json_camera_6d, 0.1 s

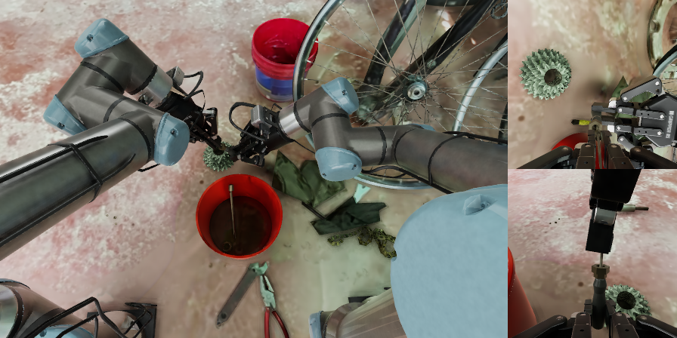R -47 -40 741, -72 33 61, -5 -90 43, 17. L -94 -65 681, 53 48 70, 85 -27 -46, 10. Camera 765, 2 -42 -91
{"right": {"position": [-0.047, -0.040, 0.741], "rotation": [-0.695, -0.273, -0.665, -0.053, -0.903, 0.426], "gripper": 0.017}, "left": {"position": [-0.094, -0.065, 0.681], "rotation": [0.032, -0.836, 0.548, 0.850, -0.266, -0.456], "gripper": 0.010}}

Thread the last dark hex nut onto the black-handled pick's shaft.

{"right": {"position": [-0.047, -0.040, 0.741], "rotation": [-0.695, -0.274, -0.665, -0.053, -0.902, 0.428], "gripper": 0.000}, "left": {"position": [-0.088, -0.061, 0.690], "rotation": [0.032, -0.836, 0.548, 0.850, -0.266, -0.455], "gripper": 0.003}}
